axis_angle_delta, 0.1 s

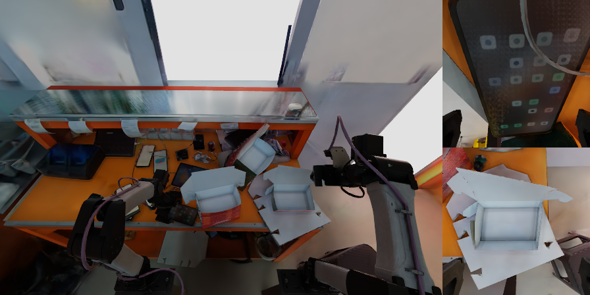R 274 -354 311, 50 0 -87, 0 -100 0, 90. L 255 234 42, 0 -30 -95, 96 -28 9, 89. Camera -74 18 846, 67 1 -74, 1 -100 0

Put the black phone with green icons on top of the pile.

right position: 0.0 0.0 0.0
left position: 0.2 -0.6 -1.1; rotation: 0.06 -0.75 0.66 0.7; gripper: 9.0
